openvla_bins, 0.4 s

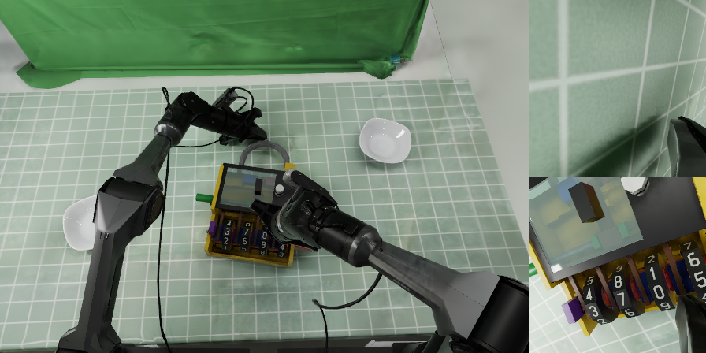R 25 103 765, -18 21 96, 83 56 3, 0. L -9 -109 985, 74 17 65, 65 -42 -63, 0. Camera 860, 0 -44 -90

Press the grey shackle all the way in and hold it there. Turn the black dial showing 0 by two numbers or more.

119 144 133 158 151 83 0 128 127 127 128 127 129 0
